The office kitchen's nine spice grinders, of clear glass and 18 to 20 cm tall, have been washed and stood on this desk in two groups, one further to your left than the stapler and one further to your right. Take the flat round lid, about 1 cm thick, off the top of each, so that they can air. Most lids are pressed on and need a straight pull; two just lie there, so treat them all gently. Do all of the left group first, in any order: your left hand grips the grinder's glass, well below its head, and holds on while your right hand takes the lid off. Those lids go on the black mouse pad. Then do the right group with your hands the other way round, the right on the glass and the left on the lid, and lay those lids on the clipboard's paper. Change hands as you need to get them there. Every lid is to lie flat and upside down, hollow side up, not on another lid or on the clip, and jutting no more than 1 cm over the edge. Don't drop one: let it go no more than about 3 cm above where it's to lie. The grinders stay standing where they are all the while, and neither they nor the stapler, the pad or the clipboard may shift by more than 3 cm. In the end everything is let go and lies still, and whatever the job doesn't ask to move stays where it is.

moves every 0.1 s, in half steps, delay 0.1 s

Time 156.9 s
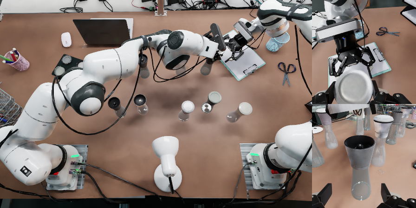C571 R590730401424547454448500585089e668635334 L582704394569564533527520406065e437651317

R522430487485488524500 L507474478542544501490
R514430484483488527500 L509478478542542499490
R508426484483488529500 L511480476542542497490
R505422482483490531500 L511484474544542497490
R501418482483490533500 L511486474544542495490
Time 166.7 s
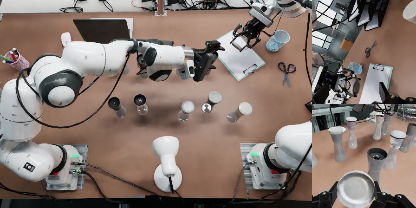C571 R606716405437553443432497573065e669636335 L577685370588542524475582448089e424630317

R535556541537498457490 L502514488482482513500
R537552539537498457490 L504514486482482513500
R537548539537498457490 L506510484482482513500
R539546539537498457490 L506510486482482513500
R539542539535498457490 L508510488482482511500
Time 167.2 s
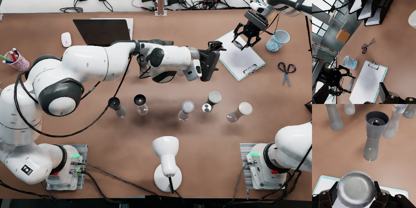C571 R614726415456581462432497573065e663627331 L578686368582550528478573435089e428626310

R539542537535500457490 L510510490482482511500
R537544537533500457490 L512512490482482511500
R537552535533502455490 L514514488480480511500
R535558535533502457490 L516512488480480513500
R527570529531502459490 L516512486480480513500
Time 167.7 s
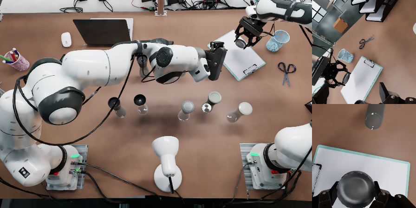C571 R622734422478596481431498572065e658621328 L579685367577556531483564425089e430623304

R519576523529502465490 L514512488482482511500
R510564514521502475490 L512512490486488510500
R504556508515504482490 L508516494490490508500
R500546508510504486490 L506518496492492508500
R498542510510504488490 L504520498494494508500
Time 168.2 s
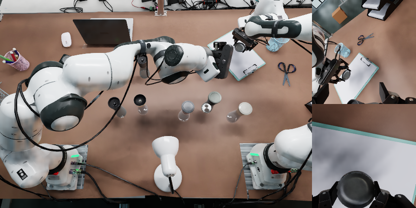C571 R627748425496600496431500573065e653620328 L581684365571562532489555417089e433623301

R494540512508502490490 L504520494494496508500
R490534510506502494490 L504520494496498506500
R488532510 L504520494496498506500
R488532512 L504520494496498506500
R488534514 L504520494496498508500
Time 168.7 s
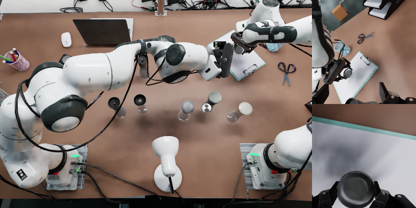C571 R628751425499600499431500573065e652620328 L581684366570563532490553416089e433623300

R486538514 L506516494496498506500
R484540516 L508510496
R484538516 L506508500
R484532516 L506506502
R484526516 L504506504
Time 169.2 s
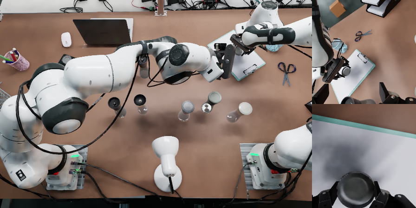C571 R628755425499600499431500573065e652621329 L582686364568566532490551415089e434623299

R485520518 L504506504
R485518518 L504504502
R485518518 L504502502
R485518518
R486516516
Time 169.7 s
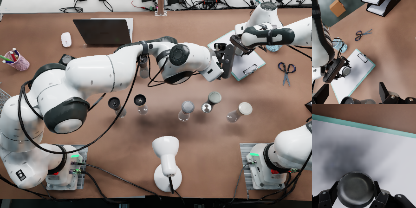C571 R628756425500600500432500573065e652622330 L582687365568566532490551415089e434624299

R490514514
R496508512
R500502508
R502498504
R502496500
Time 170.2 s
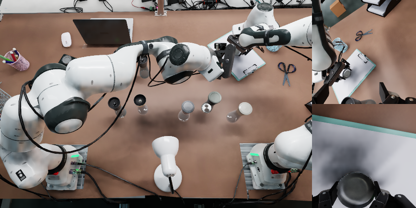C571 R626758427500600500432500573065e651624332 L582687365568566532490551415089e435624300

R502496496
R500496494
R500498494
R500498494
R500498494
R500498494
R500498494
R500498494
R500500494
R502504494
R502506494
R502508496
R502508498498500500514
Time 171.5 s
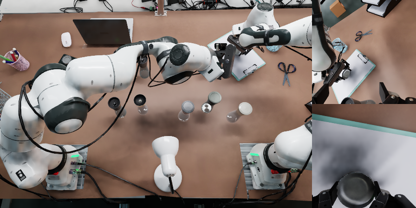C571 R626758427500600500432500573065e651624332 L582686365568566532490551415089e435624299

R502506500500500500510
R502506500500500500510
R502506500500500500506
R502506500
R502506500
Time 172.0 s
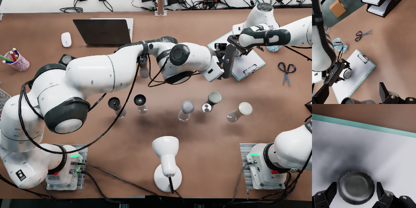C571 R626758427500600500432500573075e651624332 L582686365568566532490551415089e435624299

R502506500
R500504502
R500504502
hold
hold
hold
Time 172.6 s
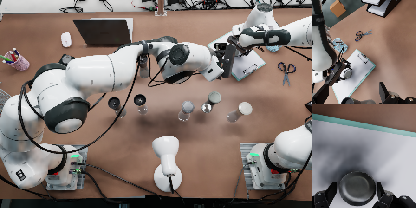C571 R627759426500600499432500573075e651624332 L582686365568566532490551415089e434624300

R498478504 L498502498498498500500
R498454504 L498502498
R496426498498500504500 L494504492494496500500
R492400488492500508500 L492508488490494500500
R493410482492500508500 L492506488490494500500
R483414461486498516500 L487510480488494500500
R474422439481496523500 L481514473484492498500
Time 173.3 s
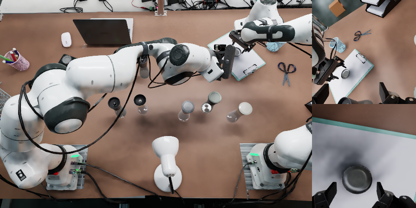C571 R626748427499600498432501574075e652620328 L582688363568567530491549413089e434624300

R476444443483496522500 L481510477486492498500
R472454429481496523514 L475510471484490498500
R467462413479498525514 L471510467482488499500
R459464401477496529514 L467510461482488499500
R457464393477496529500 L465512459482488499500
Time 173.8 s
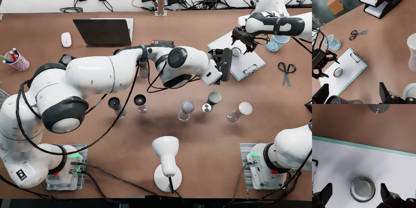C571 R622742418489599488432501573088e654616325 L581692359568568527494542409089e433623300

R459464389477496529500 L463512459480488499500
R457466385477496529500 L463514459480488499500
R469470411483498524500 L469508471486490500500
R469470411483498524500 L469508473486490500500
R465470407481498523500 L469508471484490498500
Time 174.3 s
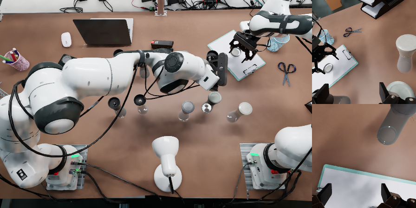C571 R615740403475594475431501572089e657613321 L577696353567570523497533406089e431620298

R459468397477496527500 L469510465482488497500
R468470419483498522500 L473506473486490500500
R466468419483498524500 L471506471486490500500
R463464413483498526500 L471506469486488500500
R457462401481498527500 L467508465484488500500
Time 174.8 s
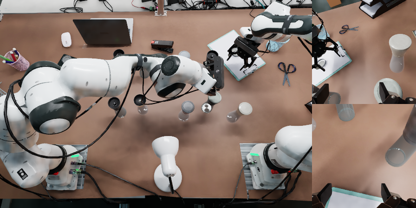C571 R610739389466586463430503571089e658611318 L575700348567571519501525403089e430618298

R466464423485498522500 L471504471488490500500
R464464421485498522500 L471504471486490500500
R459460417483498524500 L469504469484488500500
R451458406481498527500 L467508465482488499500
R464462427487498522500 L471504473486490500500
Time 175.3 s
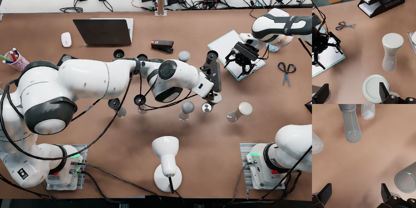C571 R603737375457577452429504570089e659610317 L572703342567573516505517402089e428617298

R462464427487500522500 L471504473488490500500
R456462423485500524500 L471506473486488500500
R449460412483500527500 L469508469484488500500
R460464433489500522500 L475502475488490500500
R462468439491500520500 L477502479488490500500
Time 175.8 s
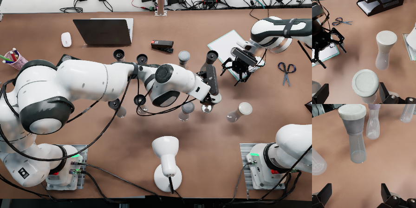C571 R596735362450566444427504569089e660610316 L569707337567573512508509401089e427615298

R462472445491500520500 L480500483488490500500
R460472445491500520500 L482500485490490500500
R463474451491502520500 L484500486490490500500
R467476459493502518500 L486500488492492502500
R471478467496502516500 L490498492492492502500
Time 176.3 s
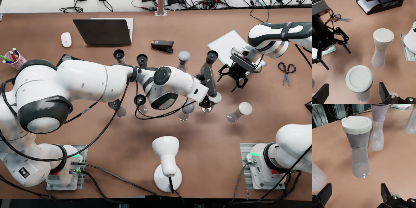C571 R591734352447559438426504567089e660609315 L568709334567574510511504401089e426615298

R473480475496504516500 L492496494494492500500
R473482479496504516500 L492496496494494500500
R473484481498504516500 L494498496494494500500
R471486481498504516500 L496500496494494500500
R469486483498504516500 L498500498494494500500
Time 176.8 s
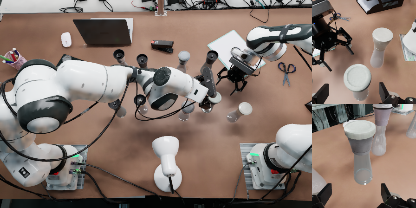C571 R589735349447556437425504567089e660609315 L568709334567574510512502401089e426615298

R470488487498504516500 L498500498494494500500
R474486493498504514500 L498500498494494500500
R476486497500506514500 L498500498494494500500
R476486499500506512500 L498500498496494500500
R478484501500506512500 L498500498496494500500
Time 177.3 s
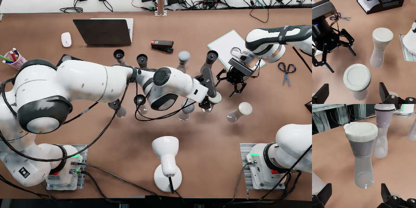C571 R588735347446555436425504566089e660610316 L567710334567574510513502401089e426615298

R478484501500506512500
R484488500502504510500
R492492500502502508500
R496496500
hold
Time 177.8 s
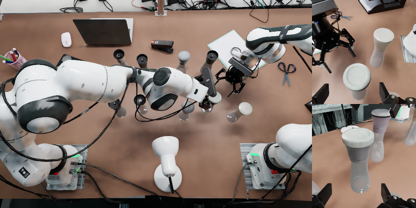C571 R585733347442552437426500568089e661610316 L567710334567574510515499401089e426615298

hold
hold
hold
hold
hold
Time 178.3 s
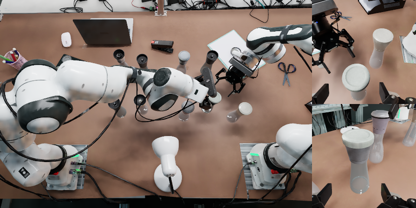C571 R585733347442551437426499568089e661610315 L568710333567574509515499401089e426615298

L498500504
L498498502
hold
hold
hold
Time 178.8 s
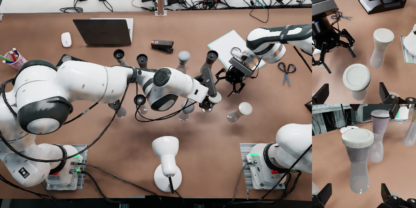C571 R585733347442552437426499568089e661610315 L568710333567574510515500401089e427615298

hold
hold
hold
R488512486 L502506500
R475524471 L508510502
R457536453 L516518502
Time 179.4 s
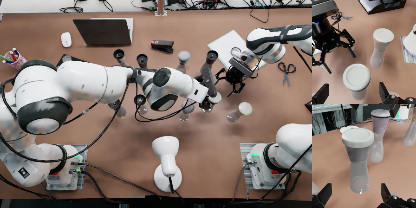C571 R585734346442552437427499568089e661610316 L567710333567574510515500401089e427615297

R446544440 L526526503
R455536451 L528526503
R457534455 L540534505
R459532459 L550542508
R463528467 L558544510
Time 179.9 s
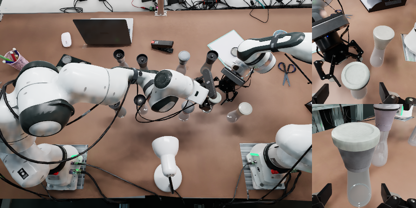C571 R577741337442552437426500568089e659611318 L568712333565575511515501401089e428616296

R469524471 L560546512
R477516481 L556542512
R484508490e508512510 L550536512
R490504496e510510506 L542528513
R494500500 L538522511
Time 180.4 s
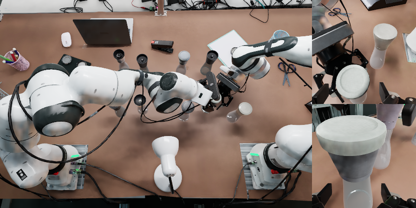C571 R572745332442552437426500568089e659613320 L573717333565575510515501401089e433620297

L532518511
L530516511
R502498500498500500460 L528516509
R502500500498500500460 L526516509
R502500500498500498460 L526518509
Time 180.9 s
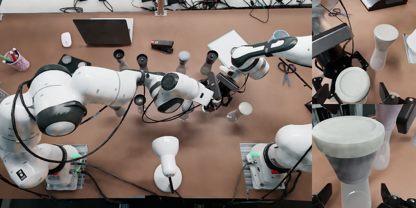C571 R572744332442552438427499568081e659613320 L574717333566575511515501401089e434622298

R502502498498500498460 L526518509
R502502498500498498460 L524516509
R502502498500498498460 L520510507
R502502498500498498460 L514504504
R502502500500500498460 L506496502
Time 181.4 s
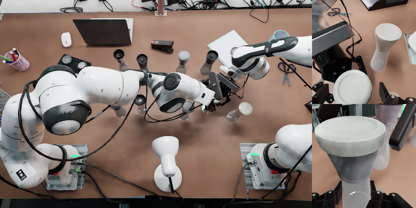C571 R572744332441551437427499568052e660614321 L576720334566574510515500401089e436625299

L500492500
L496492498
L494494496
L494496496
L494496496
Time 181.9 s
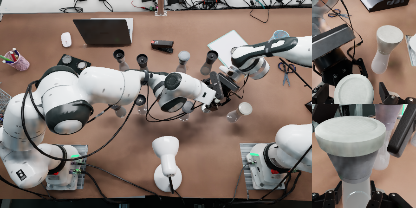C571 R572744332442552437427500568052e660614321 L578720335567574510515500401089e436626299

L494496496
L492496496500502502460
L492498498500500502460
L492498500500500502460
L492498500500500502460
L492500498500500502460
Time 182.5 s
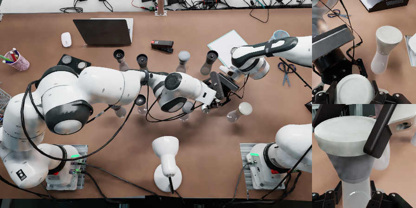C571 R572744332442551437427500568052e660614321 L578720335567574510515500401065e436626299

L492500498500500502460
L492500498500500502460
L492500498
L494500498
L494500500
